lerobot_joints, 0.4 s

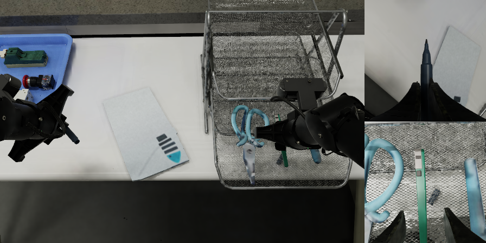R joints 18 88 -58 -14 36 28, 359 -209 137, 46 -1 -89, -1 -100 1, 33. L joints -6 86 -56 -5 35 -56, 361 246 169, 50 -8 -86, 67 -60 44, 11. Camera 2 -11 703, 57 2 -82, 2 -100 -2
{"right_j1.pos": 18.5, "right_j2.pos": 88.4, "right_j3.pos": -58.0, "right_j4.pos": -13.6, "right_j5.pos": 36.1, "right_j6.pos": 27.6, "right_grip.pos": 33, "left_j1.pos": -5.9, "left_j2.pos": 86.2, "left_j3.pos": -55.8, "left_j4.pos": -4.7, "left_j5.pos": 35.0, "left_j6.pos": -55.7, "left_grip.pos": 11}

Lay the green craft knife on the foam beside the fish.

{"right_j1.pos": 17.6, "right_j2.pos": 92.3, "right_j3.pos": -57.6, "right_j4.pos": -13.3, "right_j5.pos": 31.2, "right_j6.pos": 26.3, "right_grip.pos": 34, "left_j1.pos": -5.9, "left_j2.pos": 86.2, "left_j3.pos": -55.8, "left_j4.pos": -4.7, "left_j5.pos": 35.0, "left_j6.pos": -55.7, "left_grip.pos": 0}
